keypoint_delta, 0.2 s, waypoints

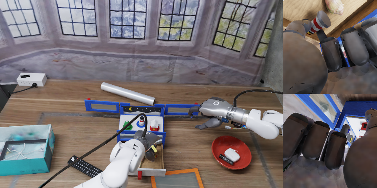R 246 766 646, -34 91 23, 47 37 -80, 34, tips -50 -139 237, -46 -183 236, -17 -140 136, 2 -141 135, 18 -144 125. L 70 845 530, 0 100 0, 4 0 100, 14, tips -55 153 224, -56 177 225, -28 144 137, -6 148 132, 11 151 128. Camera 918, 2 69 72, 100 -3 0

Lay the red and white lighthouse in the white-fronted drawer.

R500500500498499504502502496t500499500i500500500 L506515503499500492500500508t500499500m500500500l500500500
